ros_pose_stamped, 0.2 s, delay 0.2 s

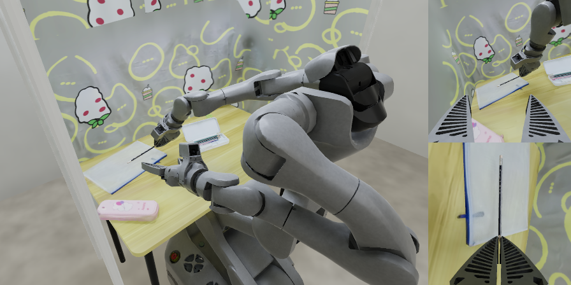R 682 112 53, 58 15 -80, 78 19 60, 3. L 370 254 204, 94 -2 -34, -12 -95 -28, 119. Camera -276 568 765, 63 -53 -56, -64 -77 0
right_pose: {position: {x: 0.6823, y: 0.1121, z: 0.0533}, orientation: {x: 0.583, y: 0.749, z: 0.250, w: 0.191}}
right_gripper: {position: 0.0035}
left_pose: {position: {x: 0.3697, y: 0.2536, z: 0.2042}, orientation: {x: -0.808, y: 0.129, z: -0.570, w: 0.080}}
left_gripper: {position: 0.1195}

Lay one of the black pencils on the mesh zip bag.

right_pose: {position: {x: 0.6893, y: 0.1426, z: 0.0294}, orientation: {x: 0.568, y: 0.757, z: 0.258, w: 0.194}}
right_gripper: {position: 0.0000}
left_gripper: {position: 0.1192}
